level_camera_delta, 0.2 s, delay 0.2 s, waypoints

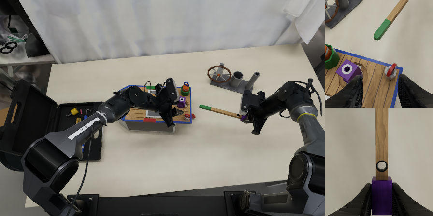R 312 707 308, -23 97 9, 31 -2 95, 20. L 48 662 331, 67 71 21, 28 1 -96, 39. Camera 866, -1 90 45, 100 1 0

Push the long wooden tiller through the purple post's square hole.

R468501512499501500480 L502521489499522499501
